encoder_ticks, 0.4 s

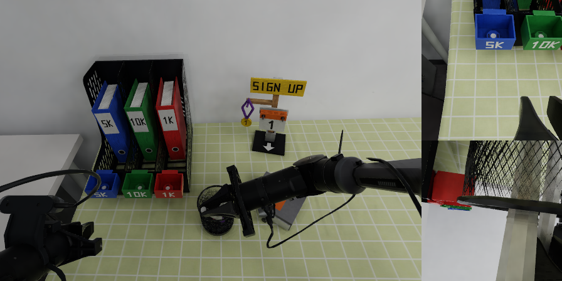R joints 28 111 -55 92 60 33, 249 50 124, -12 92 -37, -97 -18 -14, 12. L joints -7 38 -24 2 40 -6, 195 283 166, 66 -4 -75, -3 -100 2, 19. Camera 23 24 591, 67 4 -74, 0 -100 -5
2372,3311,1425,3092,2736,2427,12,1969,2477,1774,2070,2505,1977,19

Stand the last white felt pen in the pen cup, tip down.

2374,3310,1428,3094,2736,2424,26,1969,2477,1774,2070,2505,1977,19
